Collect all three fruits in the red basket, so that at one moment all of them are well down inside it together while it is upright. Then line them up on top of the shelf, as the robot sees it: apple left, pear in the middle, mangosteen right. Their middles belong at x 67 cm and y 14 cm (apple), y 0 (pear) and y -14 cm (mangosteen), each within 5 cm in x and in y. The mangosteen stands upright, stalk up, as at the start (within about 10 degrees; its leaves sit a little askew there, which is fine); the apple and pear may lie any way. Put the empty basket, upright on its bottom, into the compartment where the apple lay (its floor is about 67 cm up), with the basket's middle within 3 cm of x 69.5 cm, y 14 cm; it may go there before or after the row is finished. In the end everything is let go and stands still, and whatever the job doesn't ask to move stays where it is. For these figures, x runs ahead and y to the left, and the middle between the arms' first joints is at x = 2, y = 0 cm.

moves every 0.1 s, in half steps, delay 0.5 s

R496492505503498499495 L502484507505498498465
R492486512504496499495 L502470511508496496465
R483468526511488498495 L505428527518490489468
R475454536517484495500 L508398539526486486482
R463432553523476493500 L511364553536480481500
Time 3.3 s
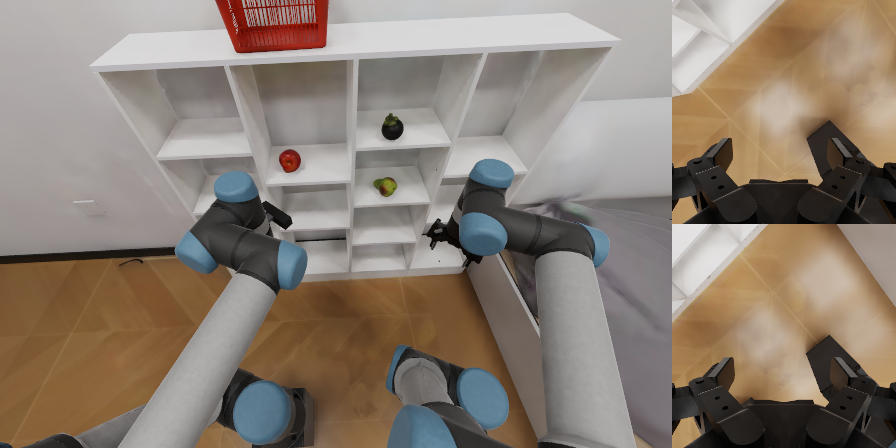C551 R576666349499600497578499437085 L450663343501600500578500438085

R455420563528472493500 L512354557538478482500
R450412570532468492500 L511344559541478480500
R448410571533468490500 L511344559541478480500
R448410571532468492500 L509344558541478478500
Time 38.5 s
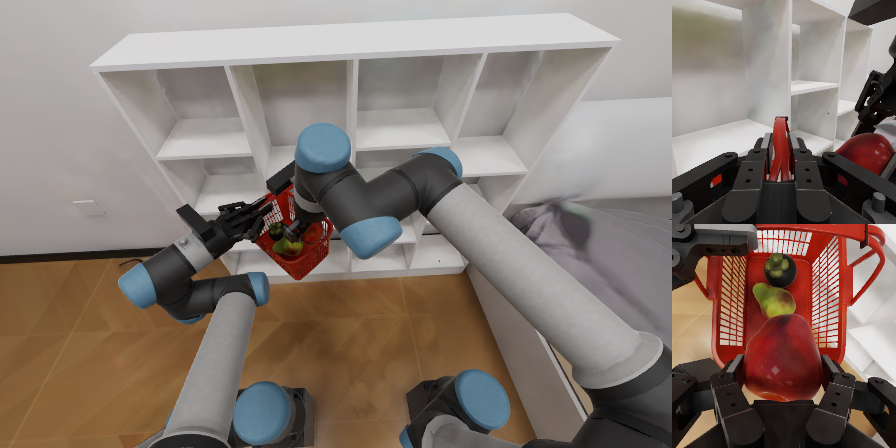C551 R479630348482596523565494576063 L457616357567504574574500433015

R506564500499500497490
R504548501
R504542501
R502540501497500497490
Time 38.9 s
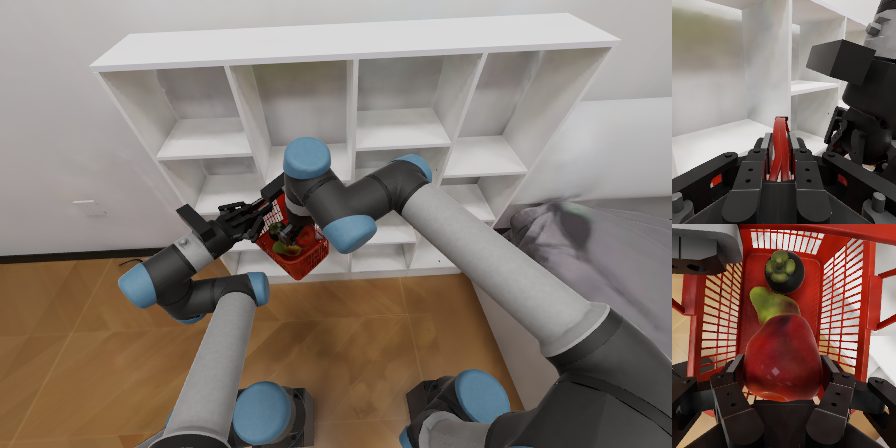C551 R476643351483596521563494577063 L457616357567504574574500433015

R504540501
R504536501
R504532499
R505524498
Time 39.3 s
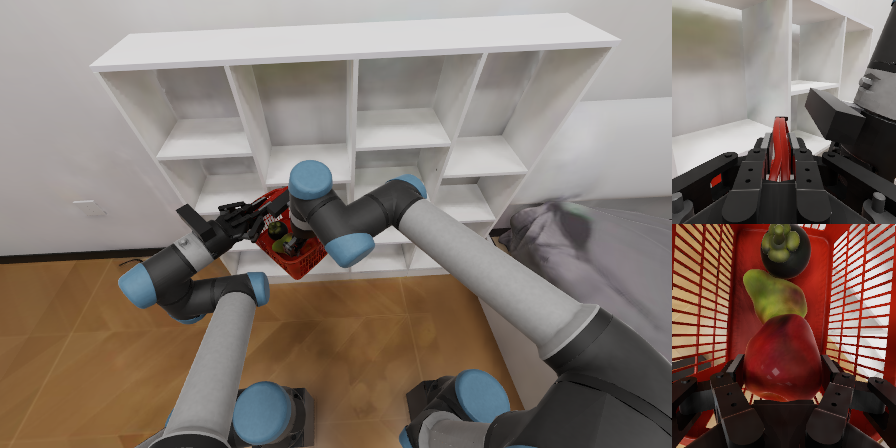C551 R476653351484596521563494577063 L457616357567504574574500433015

R504516499
R503512499497500497514
R503512499497500497513
R503508499499500497513
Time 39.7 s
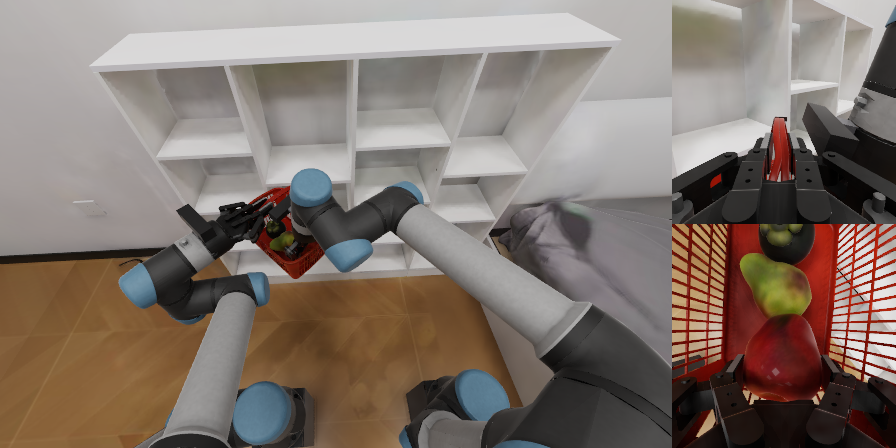C551 R476657352485597521563494578063 L457617357567504574574500433015

R503504499498500499509
R503504499
R503504499
hold
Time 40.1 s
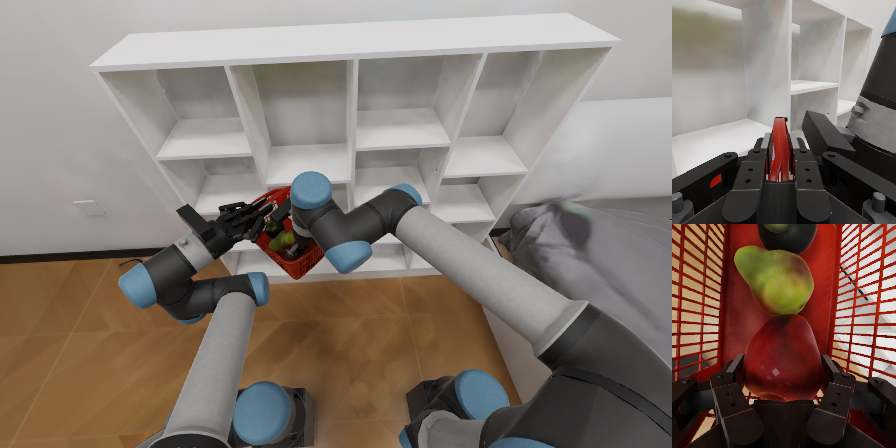C551 R477659352486597519563494578067 L457616357567504574574500433015

hold
hold
hold
R500500500500500500460
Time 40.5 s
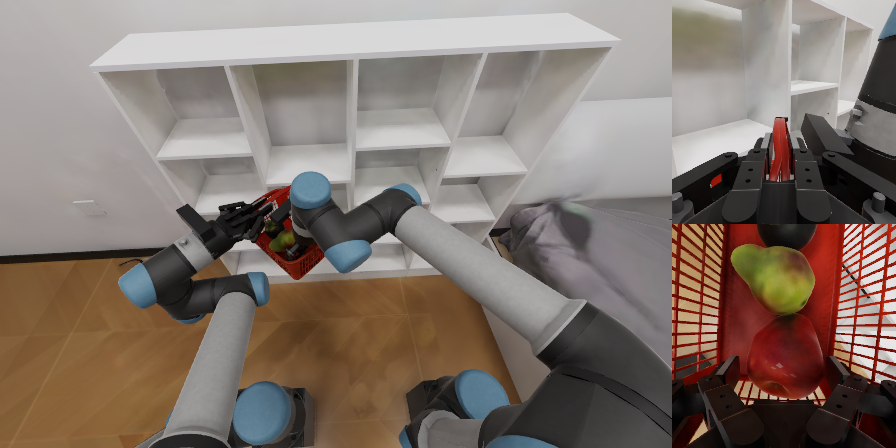C551 R477660352486597519563494578076 L457616357567504574574500433015

R500498500500500500460
R500498500500500500460
R500498500500500500460
R499498502500500500460
R499498502500500500460
R500484500
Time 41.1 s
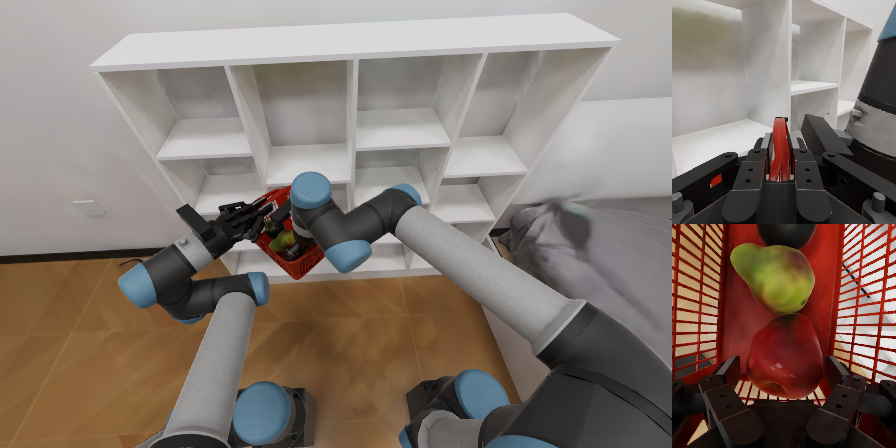C551 R477660352486597519563494578063 L457616357567504574574500433015

R499470497502500501490
R499446497503500503490
R496432499504500506490
R496414499506502506490
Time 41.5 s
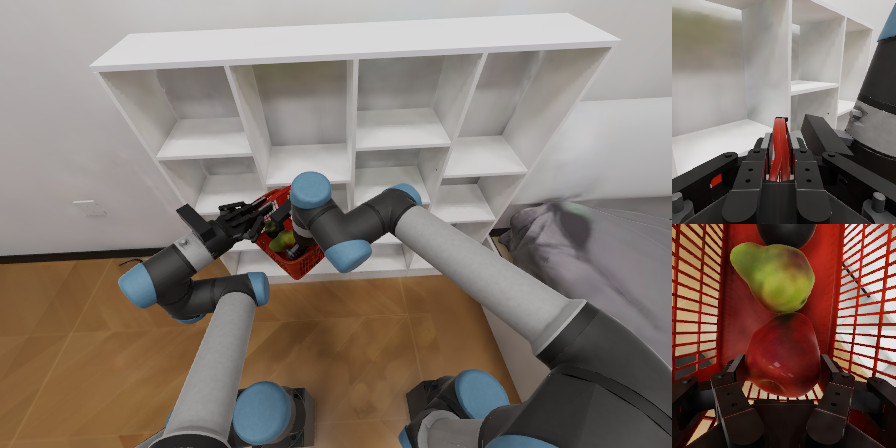C551 R477660352486597518563494578062 L457616357567504574574500433015

R498406499508502507490
R504396495509502510490
R508392490509500512490
R518374489512502515490
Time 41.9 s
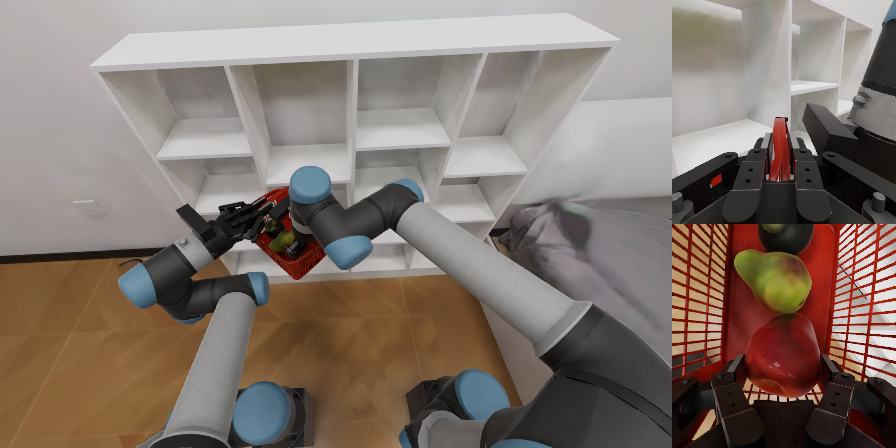C551 R477653351485597519563494578062 L457616357567504574574500433015

R528358493514506515490
R535344514516514520490
R535342533517518523490
R532342554519522526490
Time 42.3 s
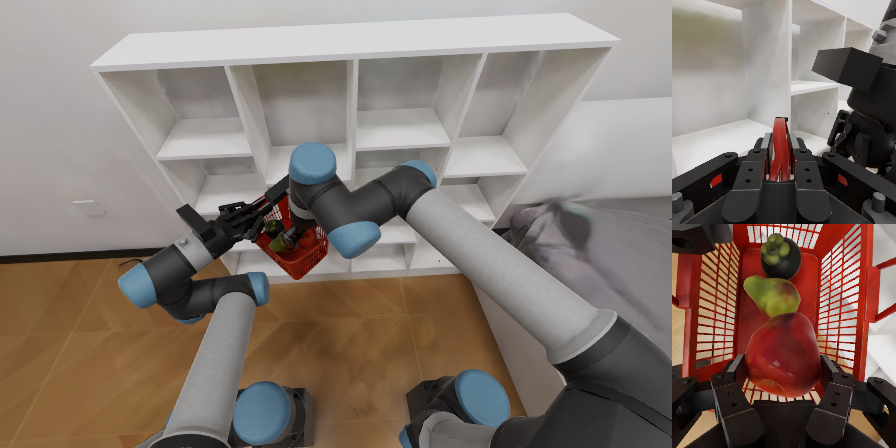C551 R478633350479595524564494577062 L457616357567504574574500433015

R528344559519522524490
R524346564519524526490
R522348565517524525490
R519348568517524525490
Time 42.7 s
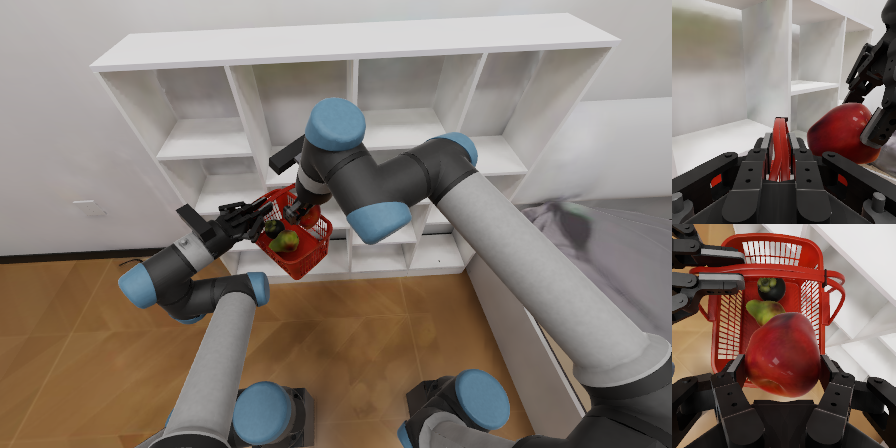C551 R483606354470589536571495570062 L457616357567504574574500433015

R517348567517522523490
R509356577519522526490
R503362588519522526490
R486384607517520523490
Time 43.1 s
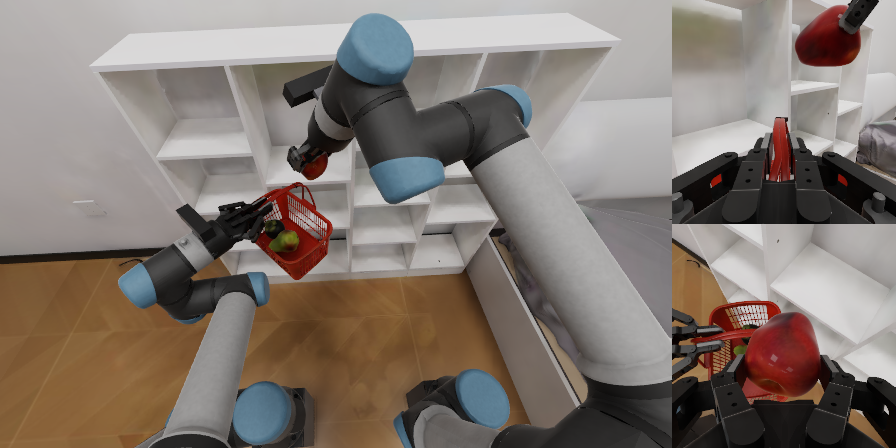C551 R488582364464580548580499560062 L457616357567504574574500433015

R471402619516518520490
R457438625511514517490
R451460623510512514490
R447486609506508508490
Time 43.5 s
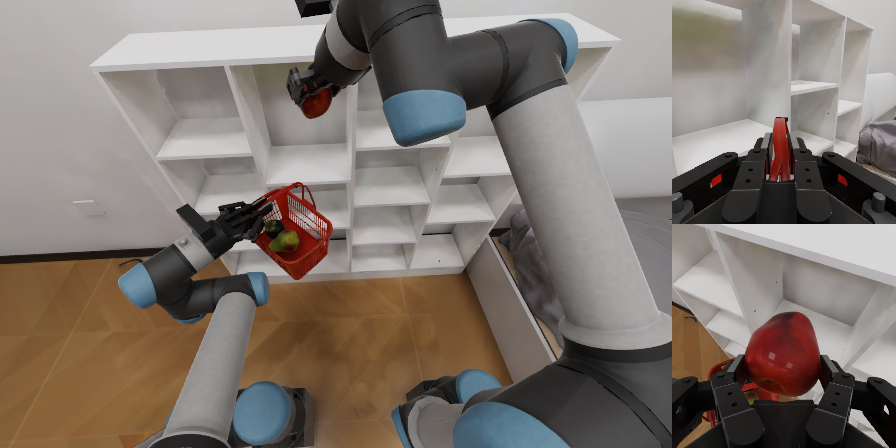C551 R489553381461566564588507547062 L457616357567504574574500433015

R449496599504506506490
R459508570
R470514549499502502490
R481516525
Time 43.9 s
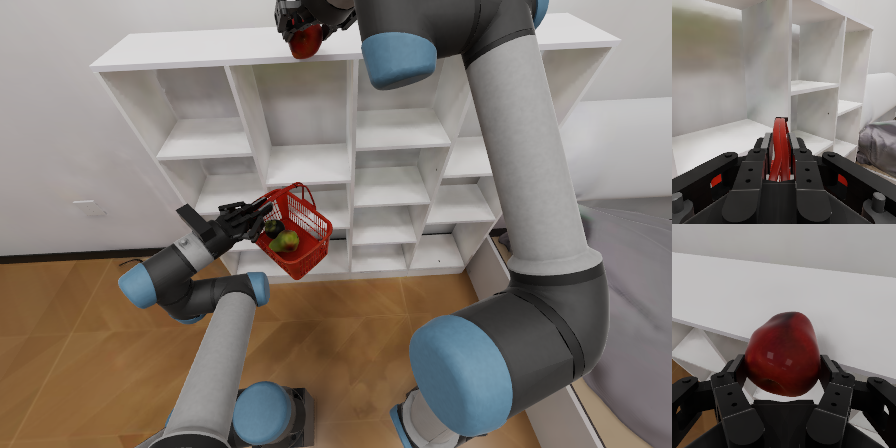C551 R483542400460558571591512540062 L457616357567504574574500433015

R487514519
R491508507
R495504502
R496502499498500499523
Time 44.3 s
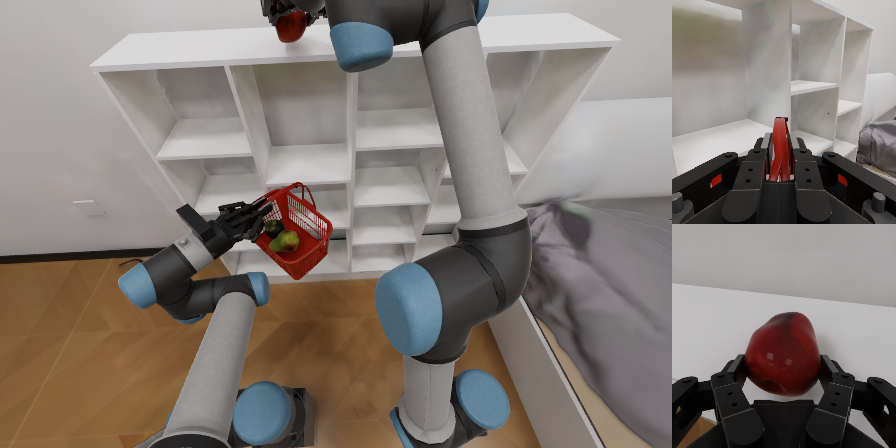C551 R476543415461556573591514538062 L457616357567504574574500433015

R498502499498500499523
R498502499500500500523
R498500499502500501517
R499498497
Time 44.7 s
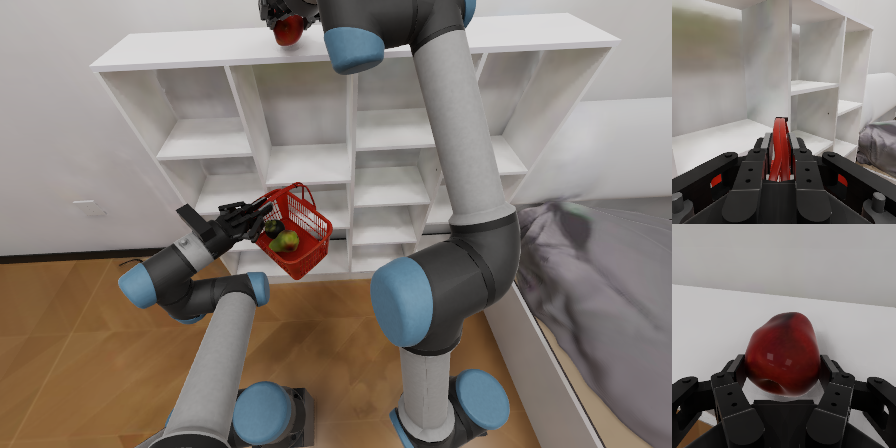C551 R474544417461556573592514538062 L457616357567504574574500433015

R499496496
R498496495
R498494495
R499494496
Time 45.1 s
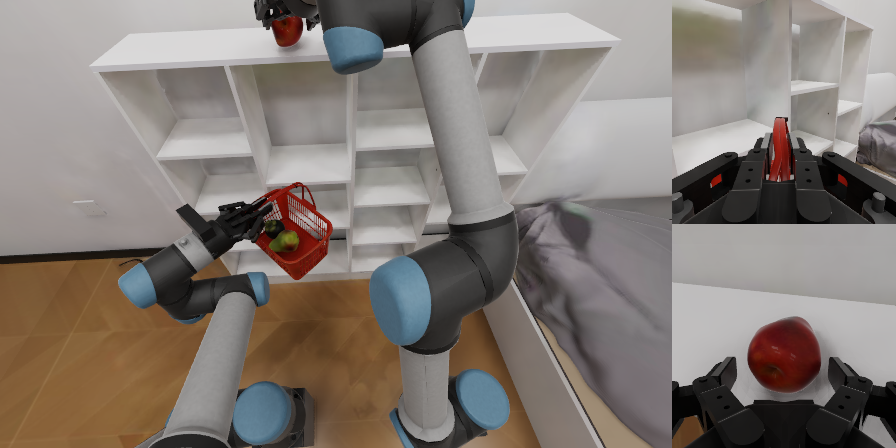C551 R474545417461557573592514537085 L457616357567504574574500433015

R499496497
R499496497
R506486483
R513478469500498500500
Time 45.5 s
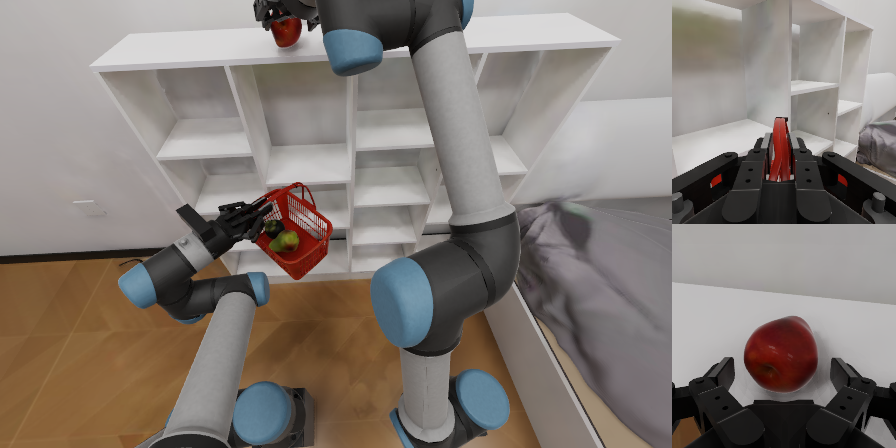C551 R474545417461557573592514537085 L457616357567504574574500433015

R528466444
R538460428
R549468407
R554480398
R559512379497502501500
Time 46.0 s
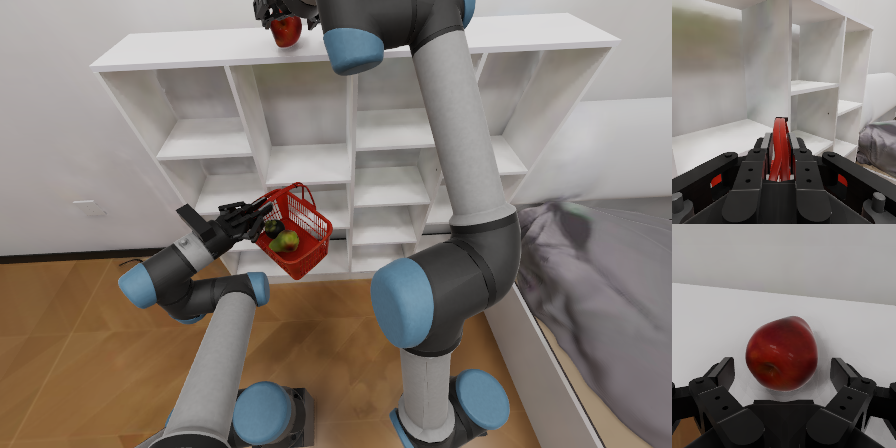C551 R475544415461557573592514538085 L457616357567504574574500433015

R562534365495502502500
R543578369487506506500
R524602381481508506500
R494630409472512507500
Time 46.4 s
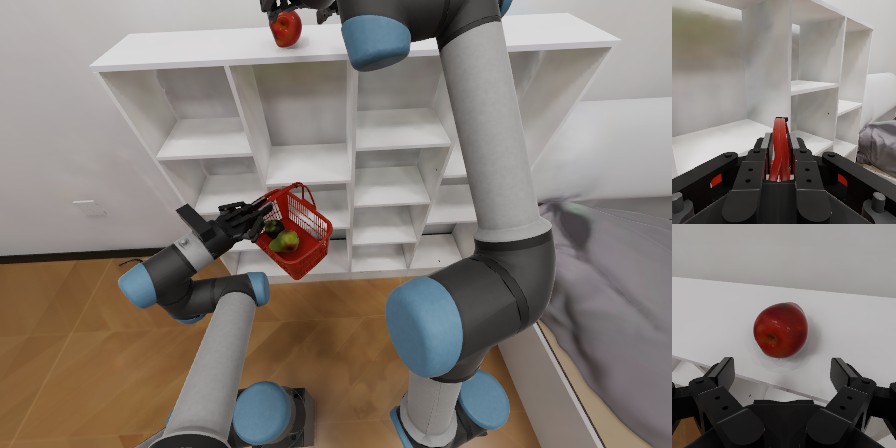C551 R483539401461557572591514538085 L457616357567504574574500433015

R478638423470514508500
R467646436467516510500
R467648436467514510500
R467648436467514510500
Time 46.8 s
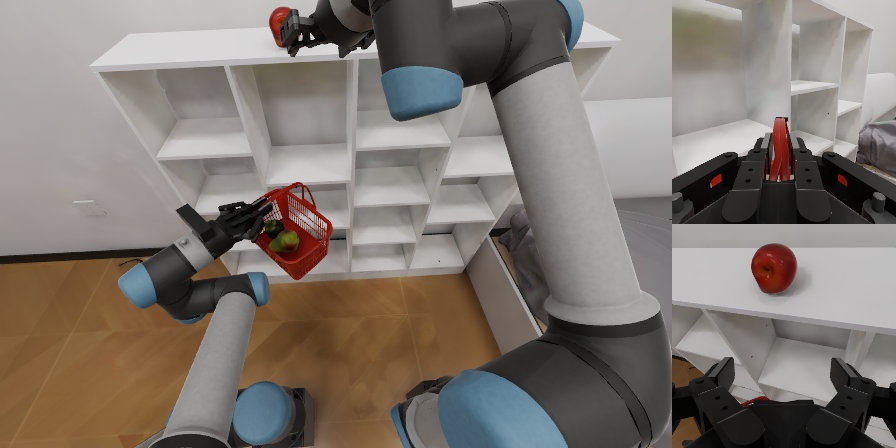C551 R491552378462562569592519534085 L457616357567504574574500433015

R467648436467514510500
R465648435467514510500
R465648437467514510500
R465638443470514508500
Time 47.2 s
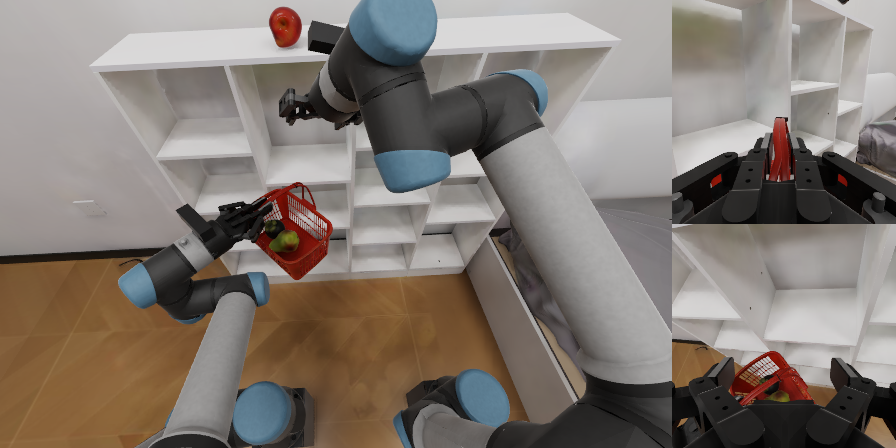C551 R487579366464573558593530520085 L457616357567504574574500433014

R464628451472512507500
R471590467479508505500
R478560478485506505500
R491524490495504502500
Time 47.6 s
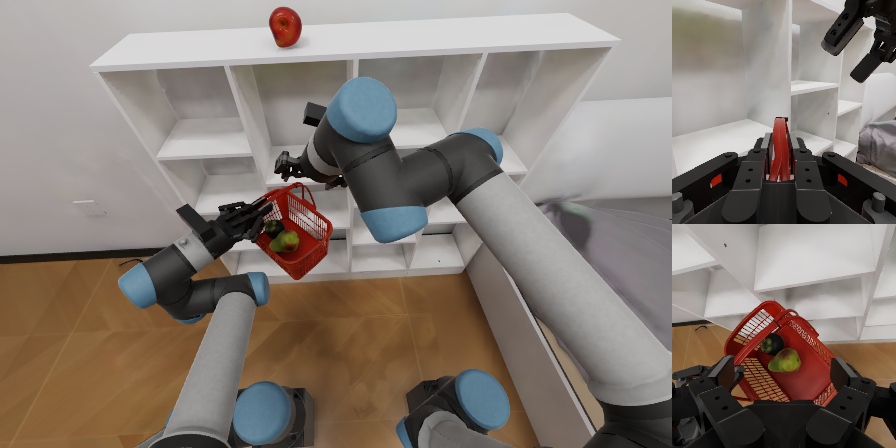C551 R481607354464582544593538504085 L457616357567504574574500433014

R496512494
hold
hold
hold
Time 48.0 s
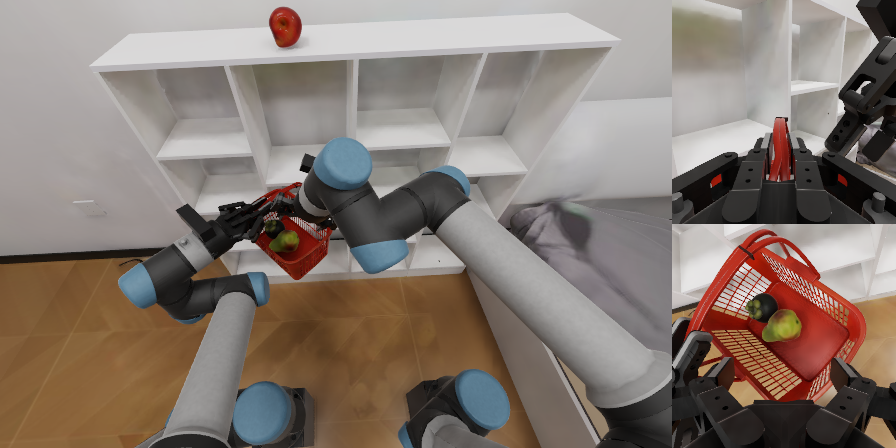C551 R476626348464587534591541492085 L457616357567504574574500433014

hold
hold
hold
R500500500503492499491
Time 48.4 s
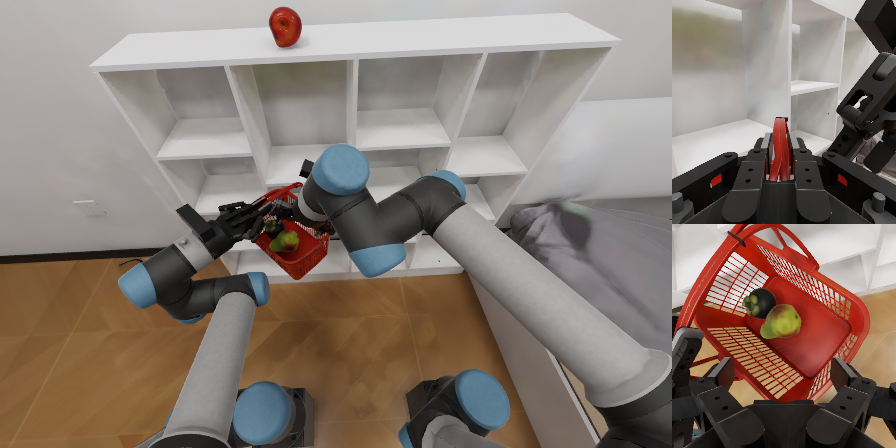C551 R475627347464587534591541492085 L457616357567504574574500433014

R501504503508486496491
R502508505516472491492
R504512506521464488500
R504514506526456486500
R506514508526454486500
R503516510526454486500
R500518511525454488500
R493524514525454488500
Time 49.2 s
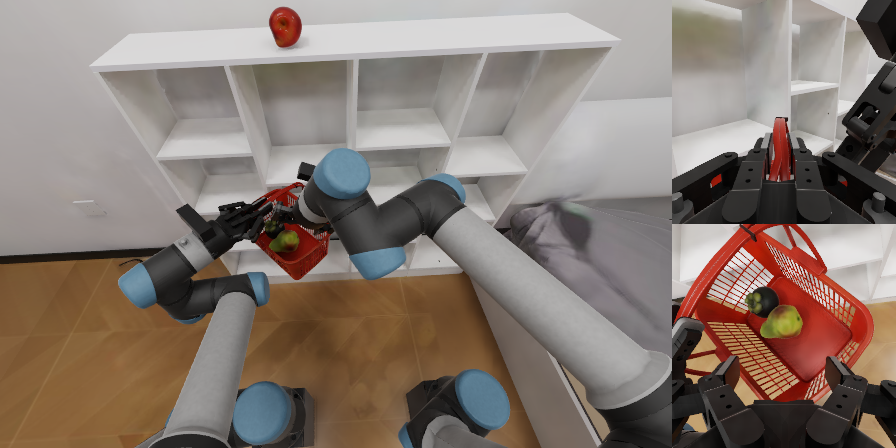C551 R475629348462586536593536512076 L457616357567504574574500433014

R487524519527454488500
R479530524525454490500
R474532527525454490500
R470536532525454490500
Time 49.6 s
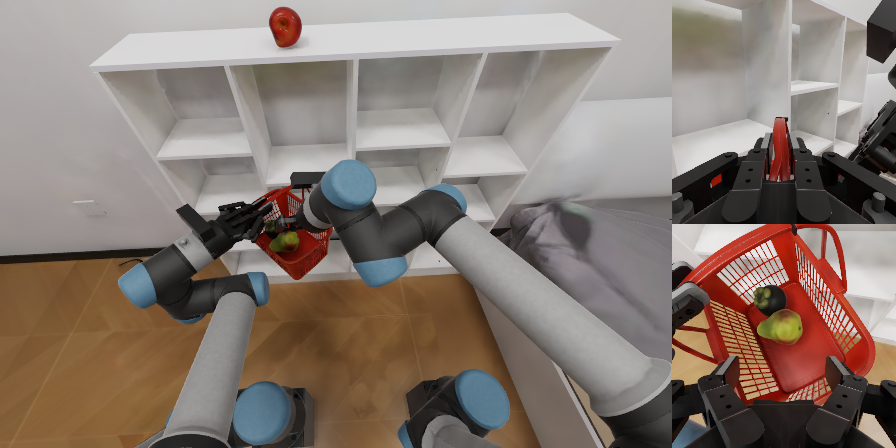C551 R475632349459583538588525540076 L457616357567504574574500433014

R467536533525454490500
R467540533525454490500
R465542532525452490500
R469550527523452489500
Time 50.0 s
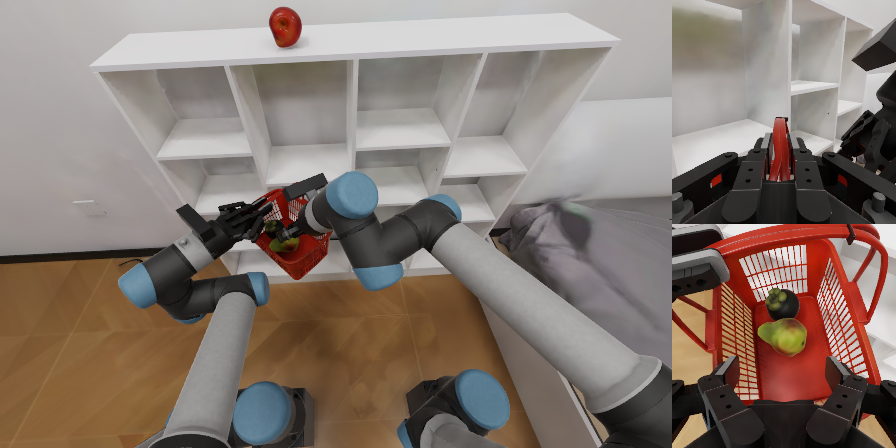C551 R472637352453580538573510568076 L457616357567504574574500433014

R473556522521454488500
R484566516517462487500
R492572512515468488500
R492568512508480488500
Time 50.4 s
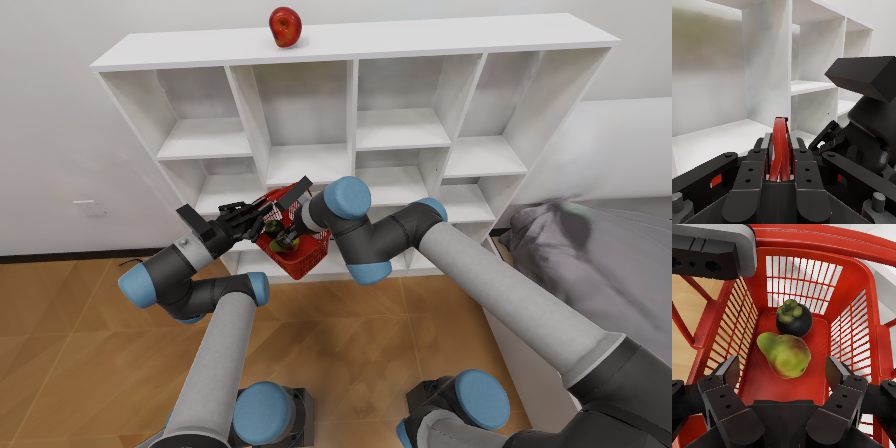C551 R466643358447577536549493587076 L457616357567504574574500433014

R489560513503490491500
R487548514499498491500
R487542512496502492500
R488532511498502493500
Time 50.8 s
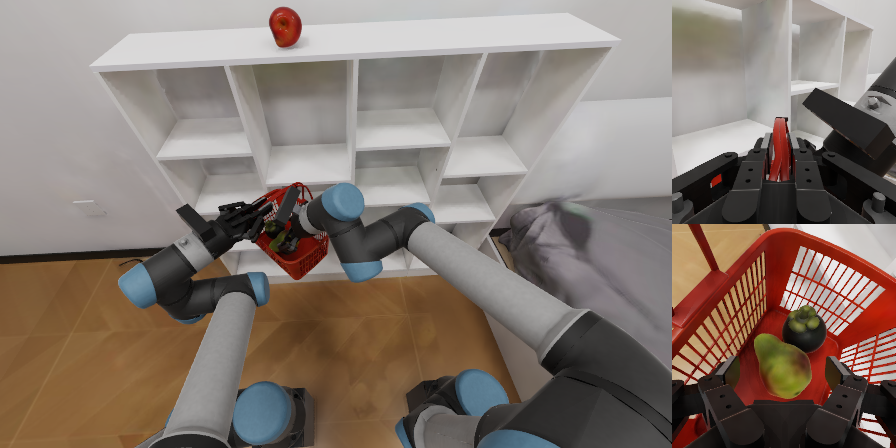C551 R462654361444577531525479595076 L457616357567504574574500433014

R490526509498502495500
R493512508
R496504505
R499498504500500500460
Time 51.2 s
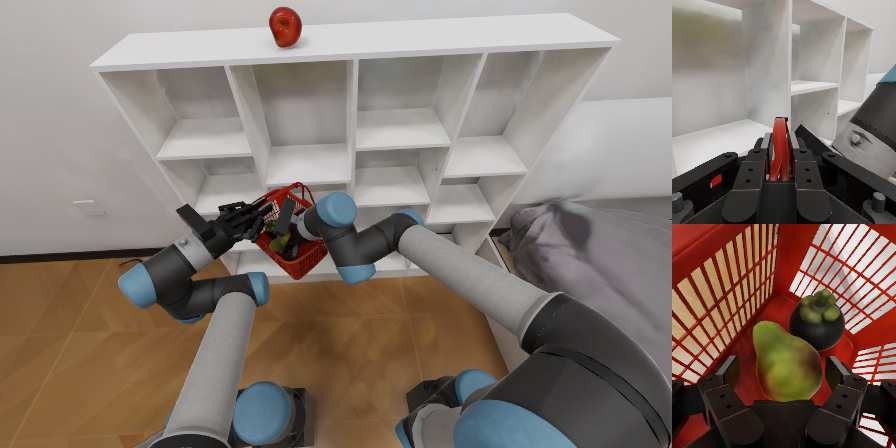C551 R459664363448580529520478595076 L457616357567504574574500433014

R499496504500500500460
R499496504500500500460
R499498502500500500460
R499498502500500500460
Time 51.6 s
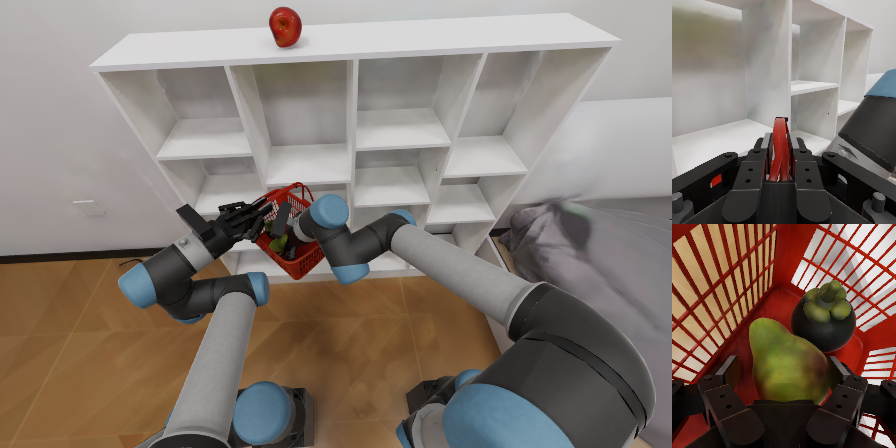C551 R458667363449581529520478596076 L457616357567504574574500433014

R499498502500500500460
R499498502500500500460
hold
R506486496499504502490
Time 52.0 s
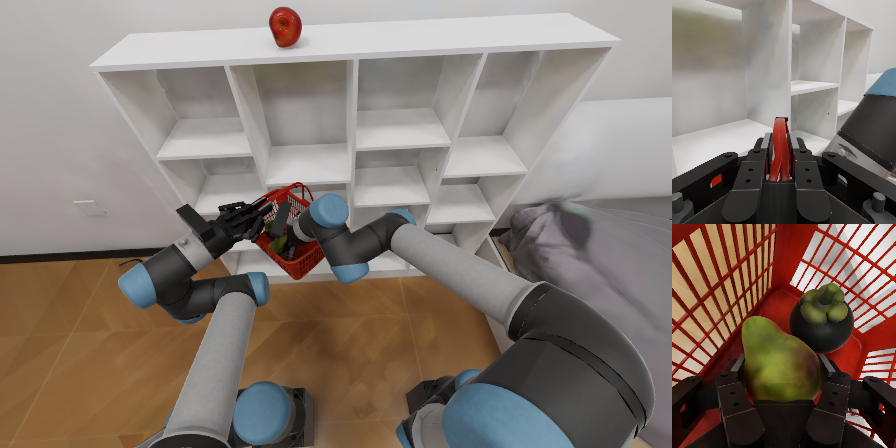C551 R458667363449581529520478596057 L457616357567504574574500433014

R510476489498506506490
R519448481496510511490
R524432481494512513490
R532408481492512510490
R532400486494510506490
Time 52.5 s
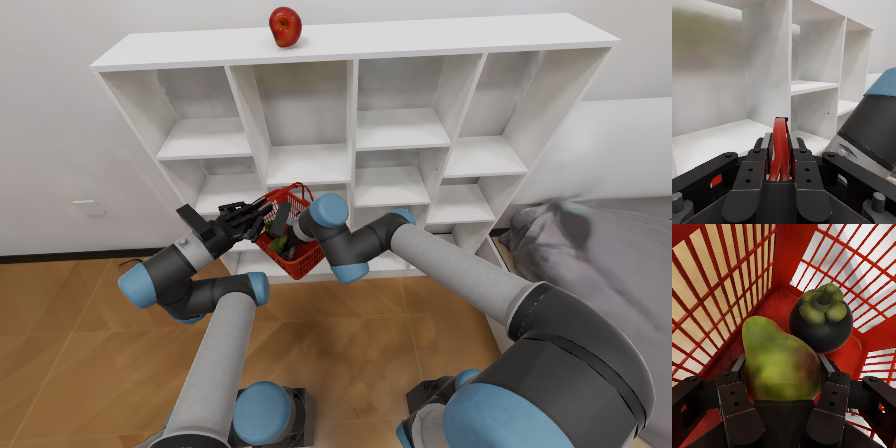C551 R458666363449581529520478596057 L457616357567504574574500433014

R553384476497504501490
R571380467501500496490
R589372470506498496490
R589370480506500496490
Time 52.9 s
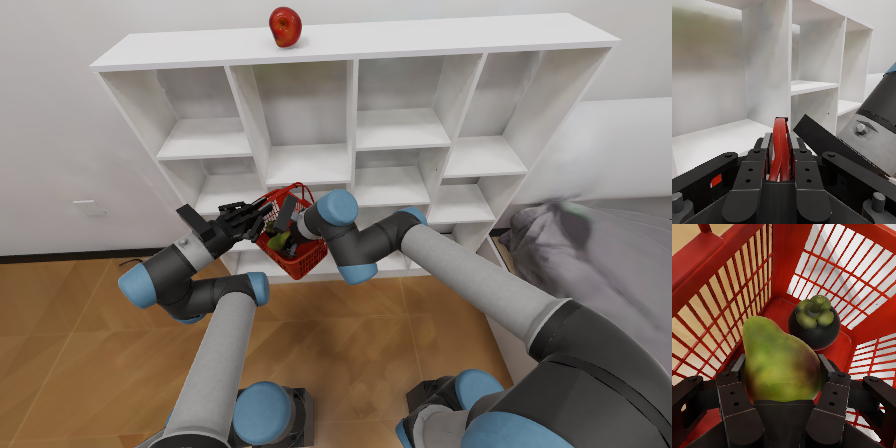C551 R463653359446579529528484595057 L457616357567504574574500433014

R589366506507508498490
R584366525506516500490
R579368547507524505490
R576368554506526506490
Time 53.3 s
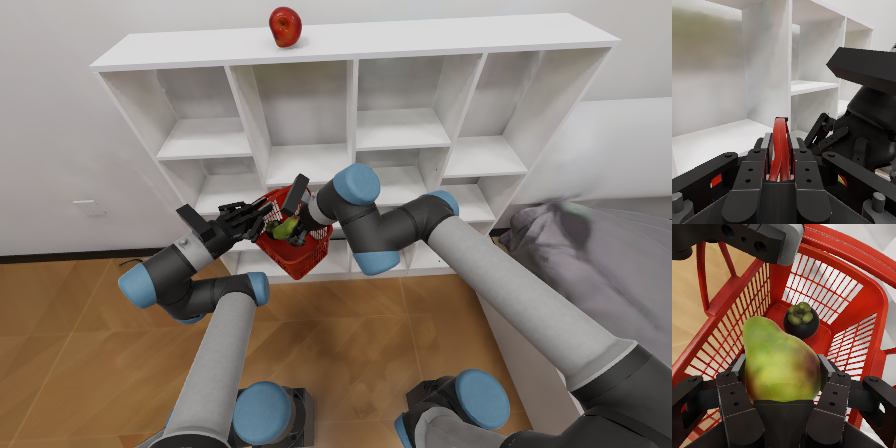C551 R474634354447580530529484594057 L457616357567504574574500433014

R573368559506528506490
R573368559506530508490
R570370560504532508490
R572370561503532510490
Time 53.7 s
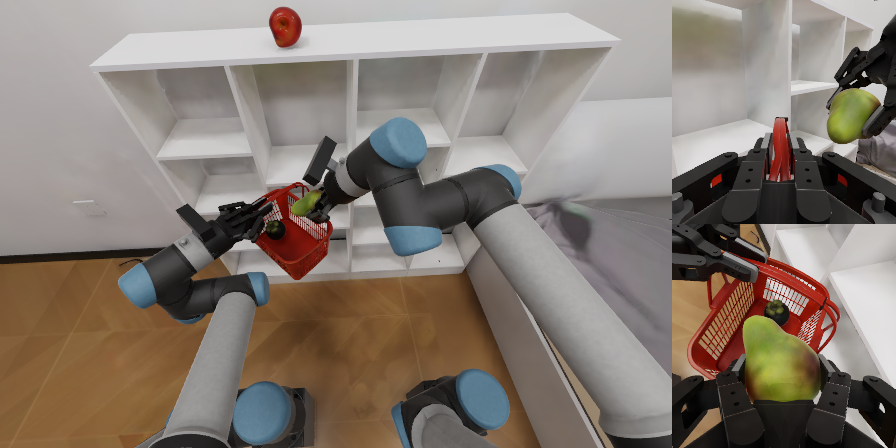C551 R489610357450579537536480591056 L457616357567504574574500433014

R572370561503532510490
R572372561503532510490
R564374571503532510490
R558378582503532510490
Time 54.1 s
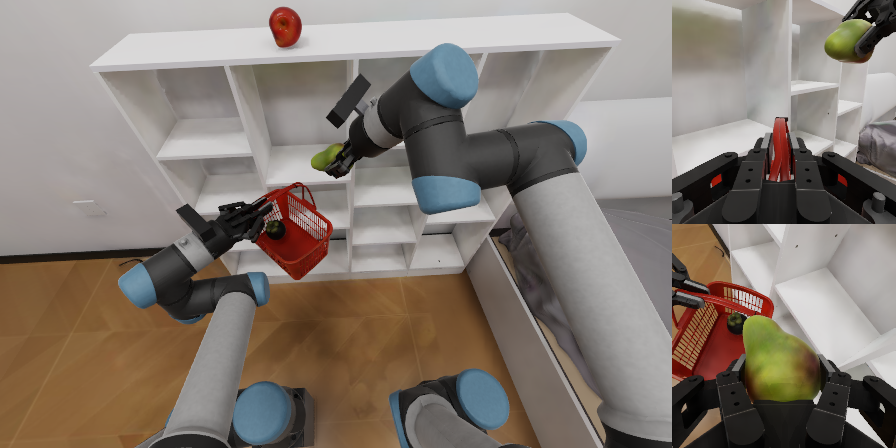C551 R502586368454575548553480582056 L457616357567504574574500433014

R539394607504530512490
R524410625505530510490
R497444637503524510490
R480466637502520507490
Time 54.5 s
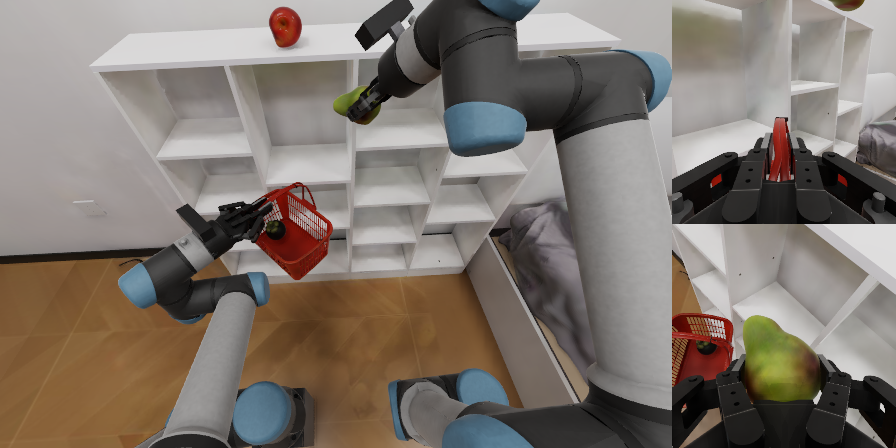C551 R515562379461571558570482569056 L457616357567504574574500433014

R466492622499514504490
R465502606499510502490
R473514571498506499490
R482520551
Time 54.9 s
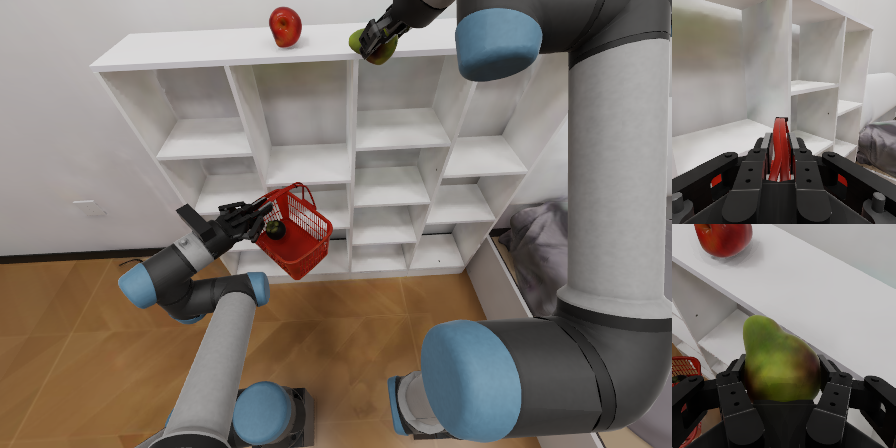C551 R519545400468567567583485554056 L457616357567504574574500433014

R490520528496502499490
R492518523
R496510511
R498506506
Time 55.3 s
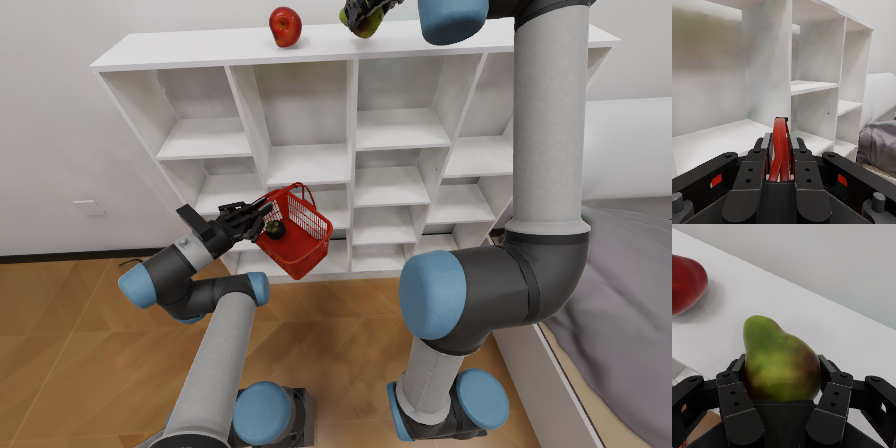C551 R513544420472566569586487548056 L457616357567504574574500433014

R499504502500500500529
R499504502500500500529
R500502500500500500529
R500500500500500500522
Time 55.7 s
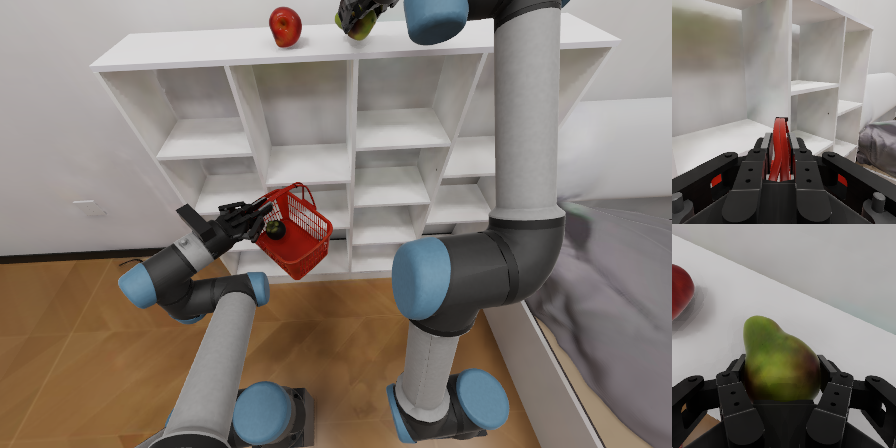C551 R512547424472567568587487548056 L457616357567504574574500433014

R500500500500500500509
hold
hold
hold
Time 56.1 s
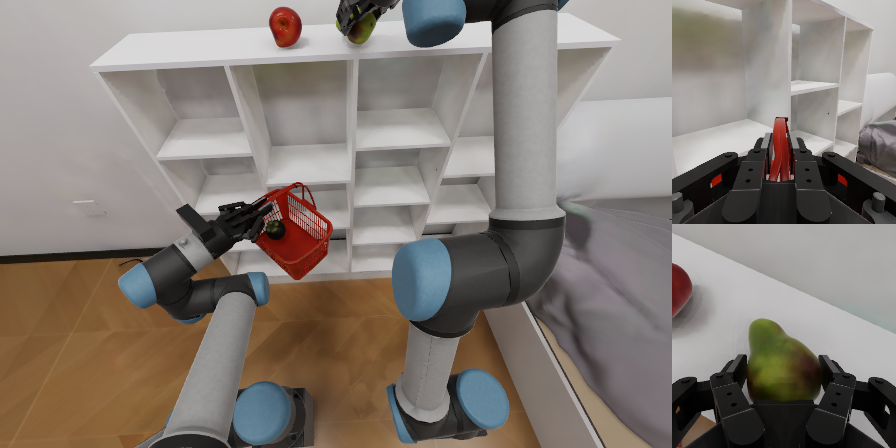C551 R512547424472567568587487548076 L457616357567504574574500433014

R506494487
R510488476501498498500
R522474450
R529464434
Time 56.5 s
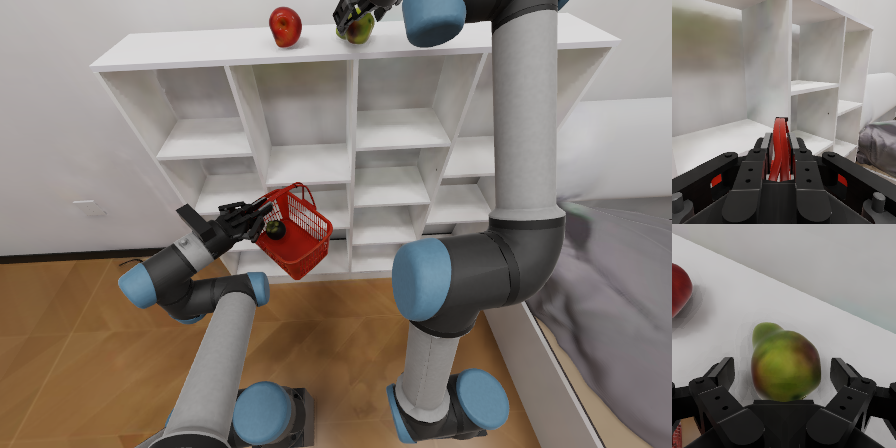C551 R512547424472567568587487548085 L457616357567504574574500433014

R540470410502500501500
R544482399
R545512376
R543532365499498502500
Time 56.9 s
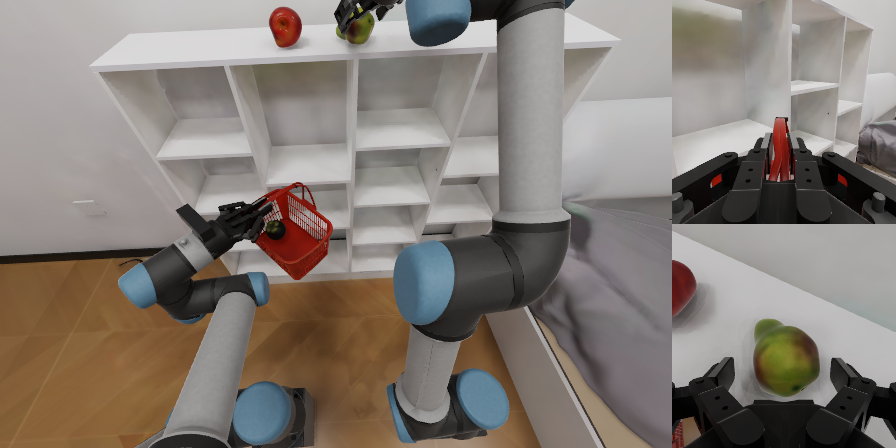C551 R513546420472568568586486549085 L457616357567504574574500433014

R517570366499494502485
R494586377499490502485
R460610403497488501486
R443616421497486503500
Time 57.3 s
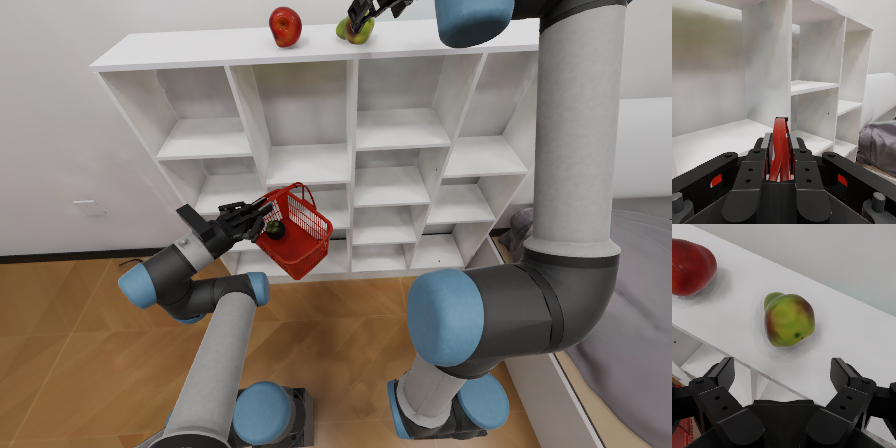C551 R520542402472567569586486549085 L457616357567504574574500433014

R427624435497484503500
R427626436497484503500
R424626438497484503500
R426626440497484503500
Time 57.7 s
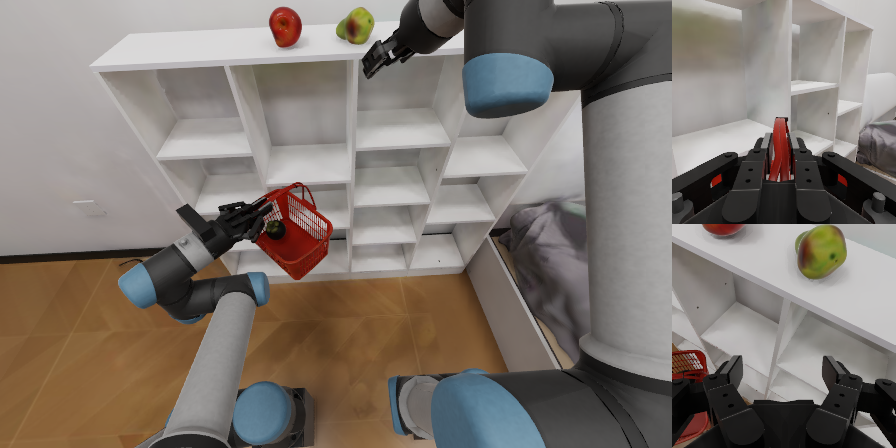C551 R521558379468568566584488553070 L457616357567504574574500433014

R426626440499484504500
R426628440499486504500
R426628438496486505500
R426626438496484505500
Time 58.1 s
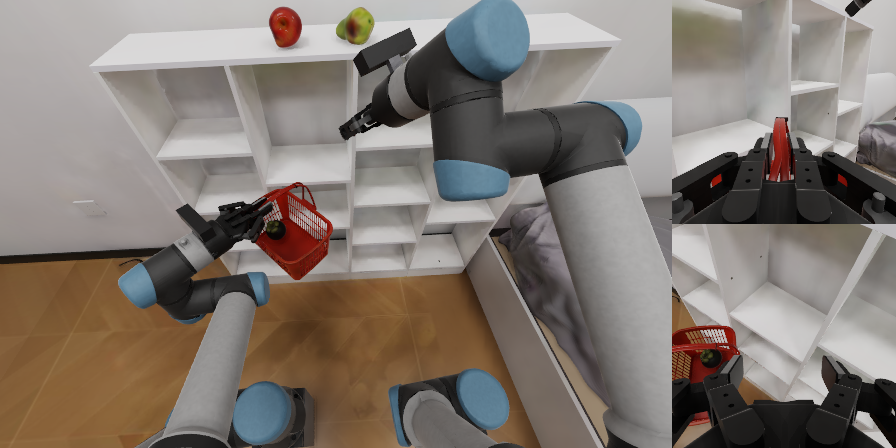C551 R507581368460568561578491562070 L457616357567504574574500433014

R432616445497484503500
R437608449499486504500
R457576464497492501500
R472552476497494501500
